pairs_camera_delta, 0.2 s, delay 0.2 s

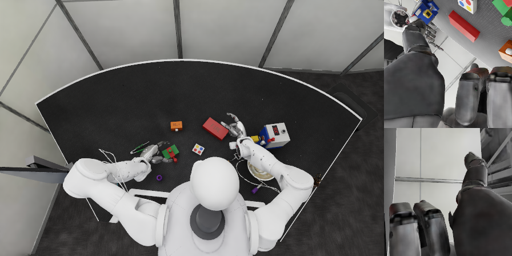R 196 -45 1224, -88 -43 21, -43 51 -75, 96, tips -67 -43 196, -66 -158 195, -28 -79 95, -8 -80 88, 11 -86 81. L -138 149 1187, 78 17 60, -21 -83 51, 96, tips -63 46 191, -67 161 190, -26 85 90, -5 87 85, 13 92 75. Camera 1293, 0 -40 -92

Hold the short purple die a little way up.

L: position x=-4 y=+5 z=-3 rotation rx=+0.1 ry=-0.3 rz=+0.0
